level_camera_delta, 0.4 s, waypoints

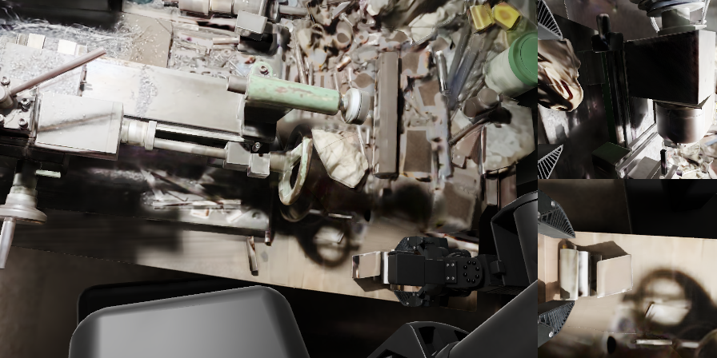R 397 819 0, -10 100 0, 7 1 100, 70. L -439 618 80, 29 59 76, 94 -1 -34, 108. Camera 858, 18 97 19, 98 -18 0

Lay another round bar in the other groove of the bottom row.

R545440501497511483510
